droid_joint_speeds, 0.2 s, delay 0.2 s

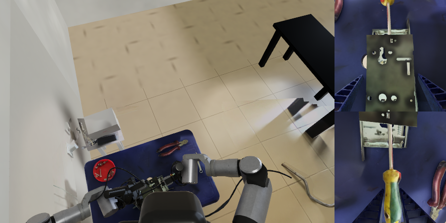R joints -76 -47 91 -105 -59 55 -122, 349 -74 64, 12 21 -97, 86 47 20, 30. L joints -20 62 -58 -115 45 28 97, 268 98 38, 27 -60 -75, -91 -42 0, 103. Camera 50 -15 1295, 49 -1 -87, -3 -100 0

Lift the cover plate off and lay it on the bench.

[0.00, 0.00, -0.01, 0.00, 0.00, 0.00, 0.00, 1.00, -0.01, 0.00, 0.00, 0.00, 0.00, 0.00, -0.01, 0.00]
